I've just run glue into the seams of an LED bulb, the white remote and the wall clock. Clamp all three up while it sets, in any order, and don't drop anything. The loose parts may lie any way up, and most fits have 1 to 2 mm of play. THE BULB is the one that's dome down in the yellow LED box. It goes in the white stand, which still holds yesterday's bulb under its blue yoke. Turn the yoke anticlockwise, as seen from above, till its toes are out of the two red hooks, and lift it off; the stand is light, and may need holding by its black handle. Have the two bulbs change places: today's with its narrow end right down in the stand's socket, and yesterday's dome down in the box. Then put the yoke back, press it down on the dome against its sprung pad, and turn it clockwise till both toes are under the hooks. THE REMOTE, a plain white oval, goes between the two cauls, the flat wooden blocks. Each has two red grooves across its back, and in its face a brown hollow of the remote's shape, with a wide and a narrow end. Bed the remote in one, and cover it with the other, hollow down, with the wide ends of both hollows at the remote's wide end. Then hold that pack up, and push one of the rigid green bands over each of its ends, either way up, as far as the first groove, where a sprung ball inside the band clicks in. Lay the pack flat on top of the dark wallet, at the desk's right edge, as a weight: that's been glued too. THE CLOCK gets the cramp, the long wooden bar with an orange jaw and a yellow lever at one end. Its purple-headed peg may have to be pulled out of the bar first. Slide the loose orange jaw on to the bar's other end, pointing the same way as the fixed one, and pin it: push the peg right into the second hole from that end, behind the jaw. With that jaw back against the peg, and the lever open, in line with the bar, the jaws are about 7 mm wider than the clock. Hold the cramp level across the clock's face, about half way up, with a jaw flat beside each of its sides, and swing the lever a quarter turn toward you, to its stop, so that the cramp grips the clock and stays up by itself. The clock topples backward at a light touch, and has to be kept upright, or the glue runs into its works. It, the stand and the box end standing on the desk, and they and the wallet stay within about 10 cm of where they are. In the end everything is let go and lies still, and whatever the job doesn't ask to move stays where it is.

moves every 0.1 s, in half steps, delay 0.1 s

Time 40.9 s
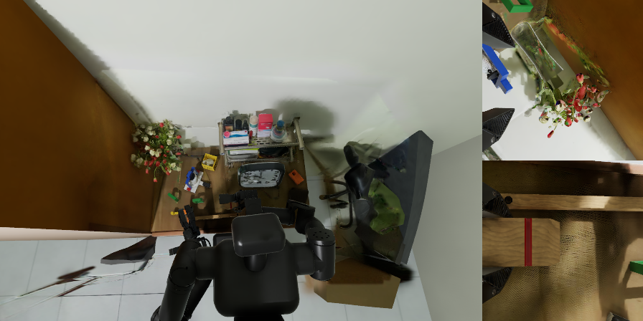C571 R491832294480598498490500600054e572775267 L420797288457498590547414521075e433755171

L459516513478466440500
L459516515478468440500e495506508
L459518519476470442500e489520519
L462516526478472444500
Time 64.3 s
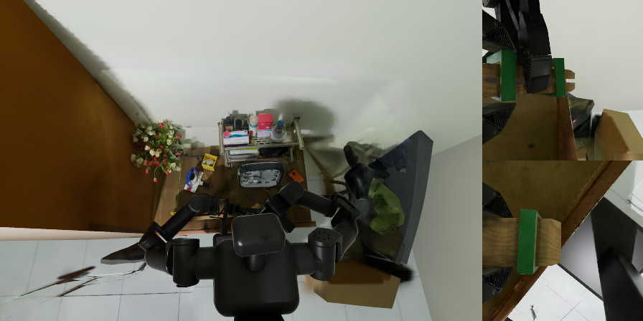C571 R524819275477597492429478433054e610757267 L523813281594534495466594505067e405767237

hold
hold
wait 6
L478492501
L458482501
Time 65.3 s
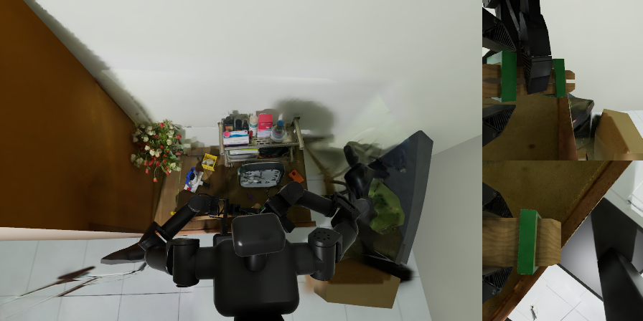C571 R524819275477597492429478433054e610757267 L522812281594533495467594505068e403765237

L431474513508494499500
L419468519514490497500
L424470533535478492500
L441468546551466485500
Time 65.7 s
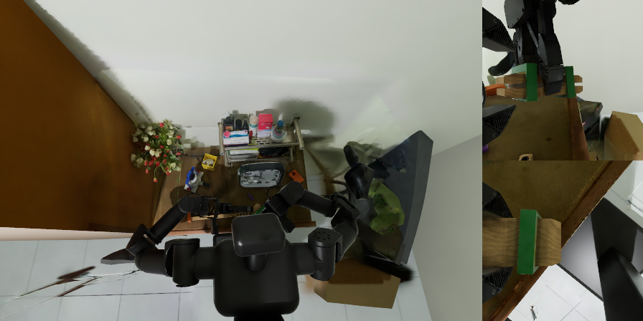C571 R524819275477597492429478433054e611756267 L508804288595529509470594517068e395757230

R529502510498508496490 L446472530551462485500
R559506522494518494490 L445478520549460487500
R598508537493530489490 L439482514547456489495
R623512546491538483490 L437486512545452489495
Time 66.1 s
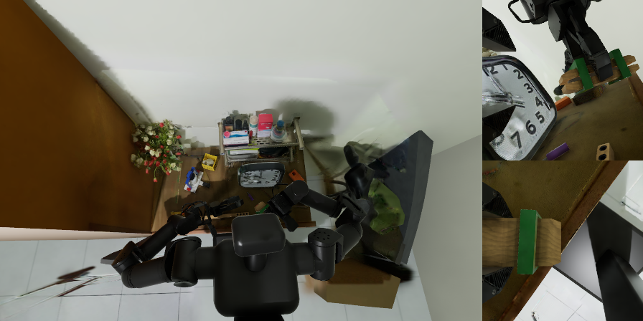C571 R535820279480598491421479442054e617751264 L495796298589507546469583546067e391750213

R637514555489544481490 L429492509541448493492e540514413
R632514557487548481490 L419496515540444497494e558528416
R630514569489550479490 L411498510536442504490
R623514577489550479490 L403500511531438510492
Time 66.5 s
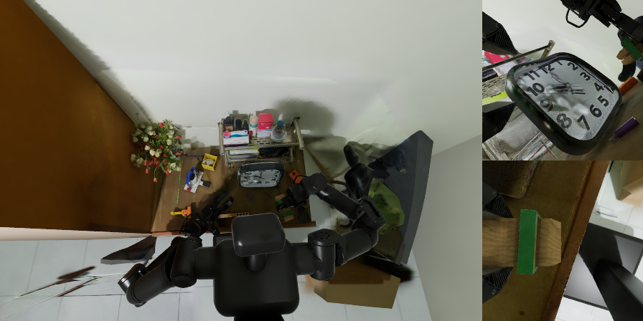C571 R562823290491599487405487473054e626742260 L479793303564486575449566555058e400753196

R606510587489546481490 L391504513521438521488
R590510594491542483490 L383506516514438531491
R559508576495530490490 L387504516505446544488
R536504557497520492490 L390506521494452552492
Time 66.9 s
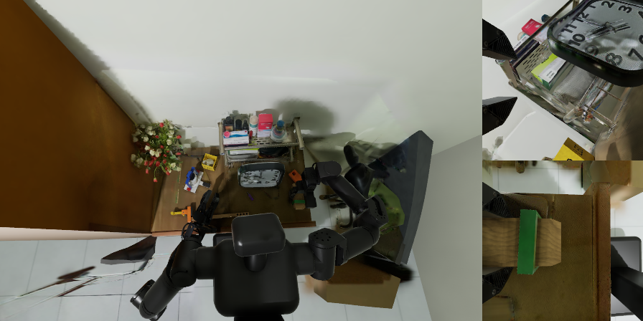C571 R581825307498598482400498502054e626740263 L456794307530487594416544533045e408753185

R514502529498510496490 L388500532484474557491
R501500510 L387498544474494558494
L404486562470516556500
L427482571465528548500
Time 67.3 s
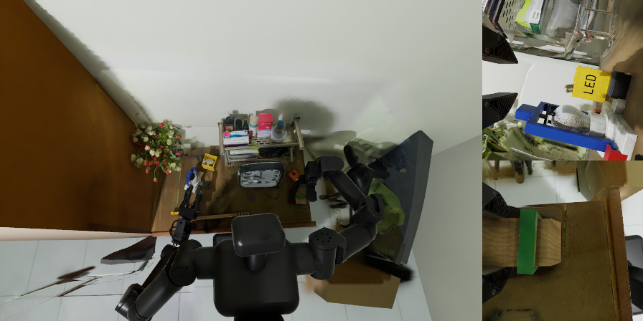C571 R583825311499598482400500506054e624740266 L432795316521514597403511520037e398741187

L458482563471526536500
L481484547482522527500
L493496520491510513500
L499492508
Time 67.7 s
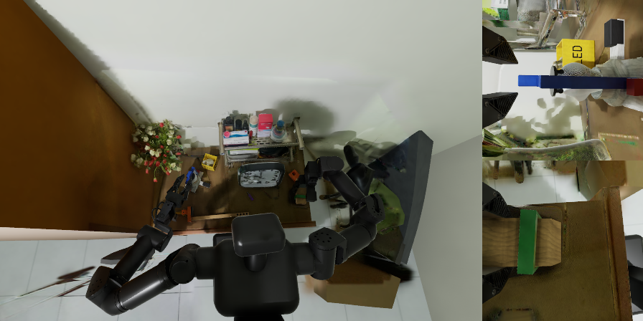C571 R583825311499598482400500506054e624740266 L425792327529533590405496532037e384726198

L504502498
hold
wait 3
R501502480
R503504460500498502490
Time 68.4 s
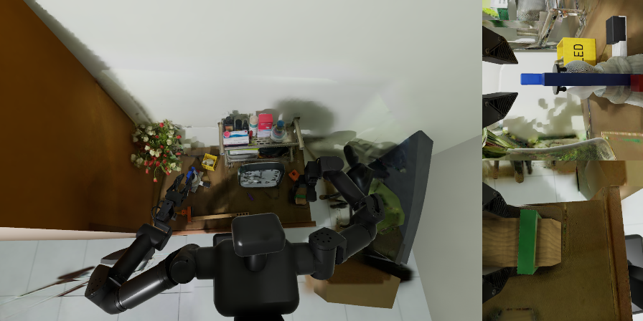C571 R582825310498598482400500507054e625740265 L426792327529533590405496532037e384725199

R505518460
R504530474
R501528486
R500524494
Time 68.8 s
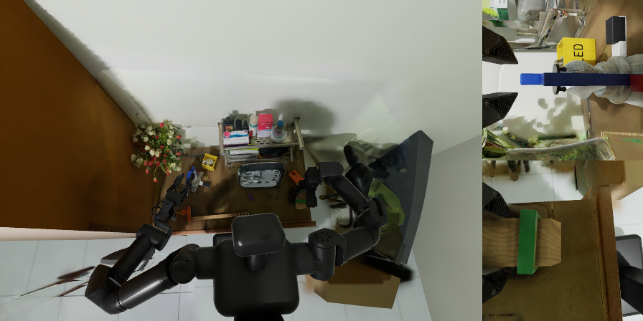C571 R583830304498598482400499505054e627740262 L426792327529533590405496532037e384725199

R500514498
R500504498
hold
hold
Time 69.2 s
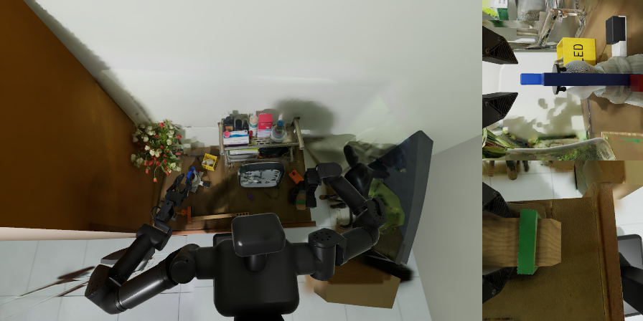C571 R583831304498598482400499506054e626740262 L426792327529533590405496532037e384725199

R500500498500498500520
R500500498500498500520
R500502500500500500516
R500502500500500500506
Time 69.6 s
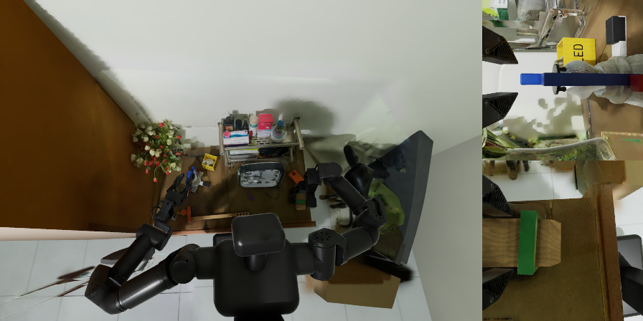C571 R583831304498598482400499505071e626741262 L426792327529533590405496532037e384725199

hold
hold
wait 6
L505516518498502500500
L508532535
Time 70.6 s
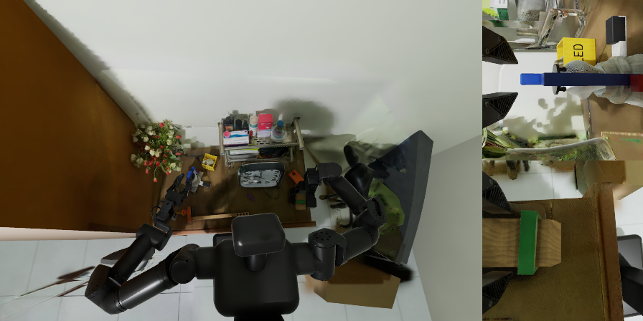C571 R583832304498598482400499505072e626741262 L426794327529534589405496532037e383726202

L509536539
L512536535
L507518520
L503500512
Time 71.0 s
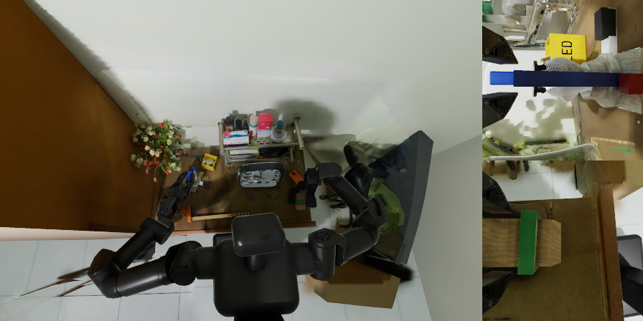C571 R583832304498598482400499505072e626741262 L427801333530534589406496533037e380727212

L500496504500500500464
L500498502498500500464
L502498500500500500475
L502498500500500500485
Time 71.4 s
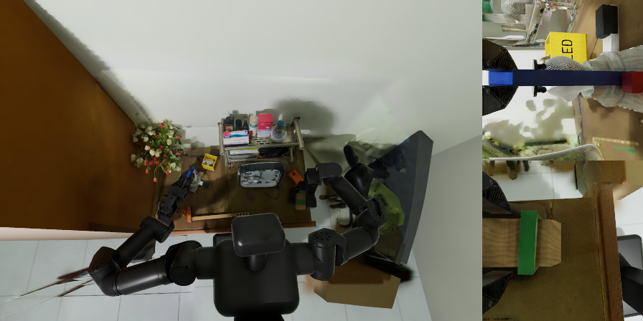C571 R583832304498598482400499505072e626741262 L427801334530535589406496533016e380727214

L500500500500500500485
L500498502500500500485
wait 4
L494504504498500496490
L487508507495500492490
L488508505496486496490
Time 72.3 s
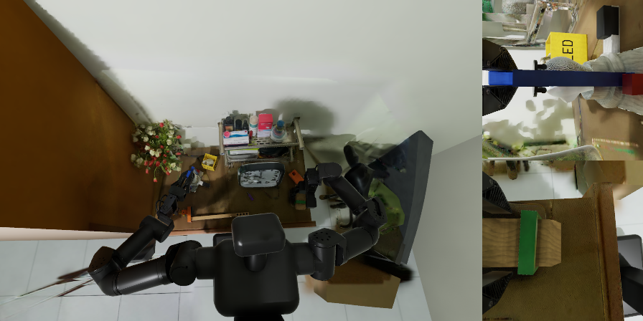C571 R583832304498598482400499505072e626741262 L426801335531535589406500533016e380728214

L492506501498472500490
L500506496498468498490
L500506496500466498490
L498506496500464500490
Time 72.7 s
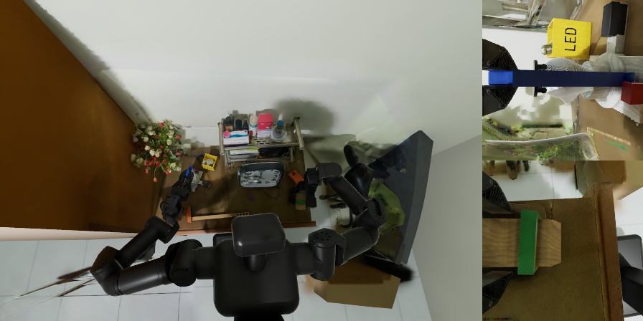C571 R583832304498598482400499505072e626741262 L424801335510534593401500511016e382732212

L498504498498462500490
L500502500500468498490
L504504500500476498490
L504506498498488498490
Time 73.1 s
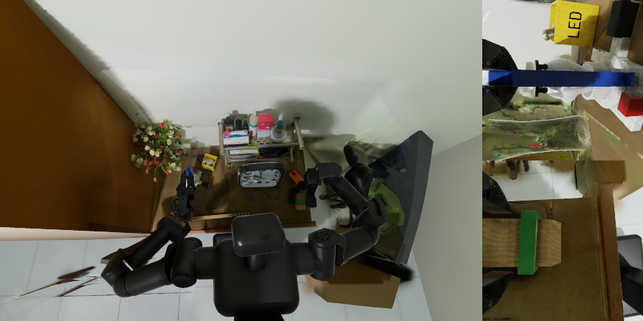C571 R583832304498598482400499505072e626741262 L423801335488534593401499487016e386741210

L504506498
L500508496
L500510496
L500510496
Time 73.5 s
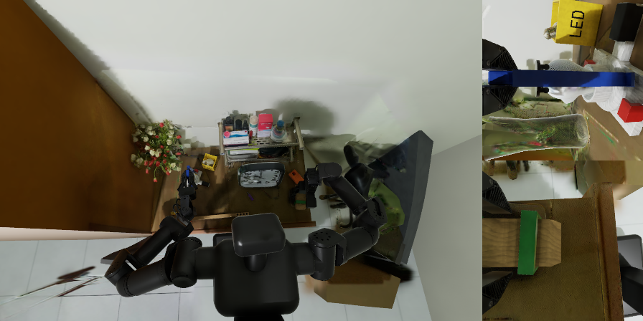C571 R583832304498598482400499505072e626741262 L424800335487534593401500486016e388744210

L500510496
L500508496
L500506498
L498504498
hold
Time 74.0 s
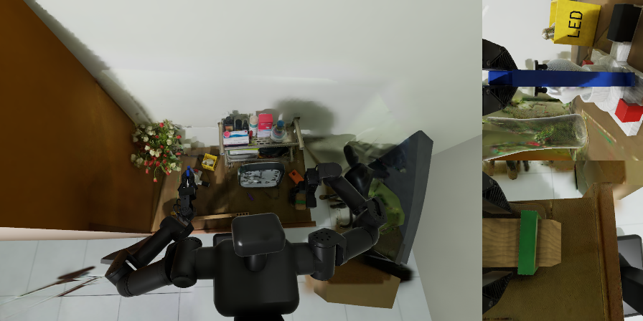C571 R583832304498598482400499505072e626740262 L424801335487535593401500486016e388745210

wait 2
R500474502 L498498500500488500490
R500450504 L498492500500478500490
R505444510 L506460502500486498490
R505448510 L508428505
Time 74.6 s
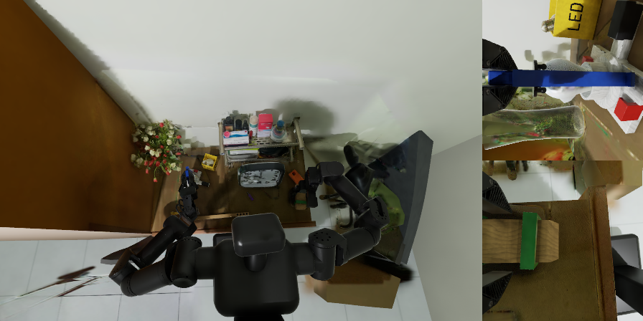C571 R583824304498598481400499505072e627738262 L423800334477537590403500476016e389746210

R504470506 L506408506
R502490504 L503400508506502500490
L506402504506504500490
L510404501504504502490
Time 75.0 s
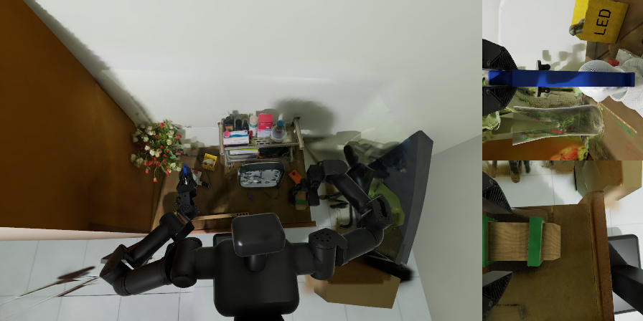C571 R583820305498598482400499505072e628736262 L423783334478537590403501476016e385738211

L548444471504518502490
L586478444504534500490
L604518419498540498490e508468438
L610524413498542500490
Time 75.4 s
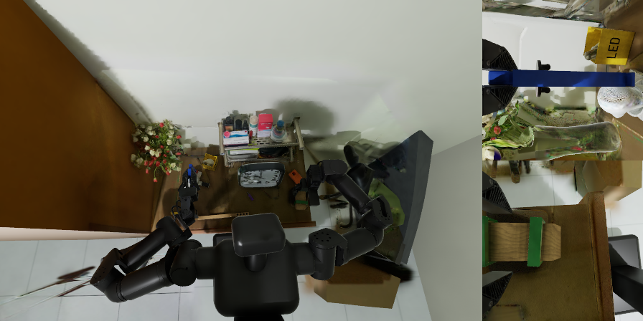C571 R583820305498598482400499505072e629736262 L438777326496534594400499496016e383730206

L618528416496544500490
L622526422498546498490
L627522430500548498490
L629524435498550498490
